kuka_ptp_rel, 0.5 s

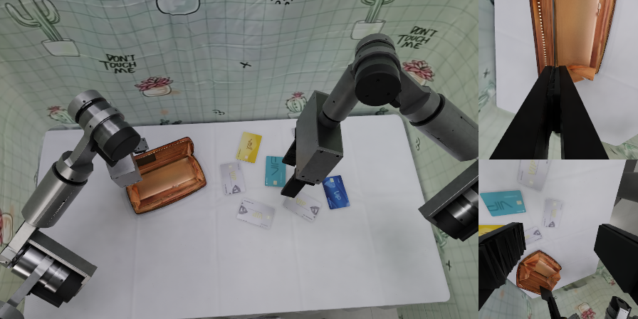R joints -22 80 -120 85 67 -106 -7, 418 -102 199, -23 28 -93, -94 16 29, 70. L joints 15 91 -71 -74 -20 124 21, 486 249 140, 12 12 -99, -92 -35 -16, 0. Camera 190 14 832, 39 -2 -92, -5 -100 0

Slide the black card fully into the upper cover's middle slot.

R: GRIP(70.2)
L: PTP_REL {A1 0.32, A2 -0.67, A3 0.31, A4 2.91, A5 0.40, A6 -3.13, A7 0.93}
